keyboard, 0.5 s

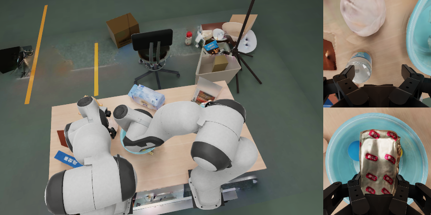R -149 1044 381, 10 99 7, -35 10 -93, 55. L -334 1043 361, 3 99 -15, 99 -5 -14, 85. Camera 1179, -1 89 47, 100 1 0

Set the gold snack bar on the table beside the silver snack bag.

R> d122 r10 w26 k2 j4 x40 L> d122 r7 w38 i9 e26 l5 x11
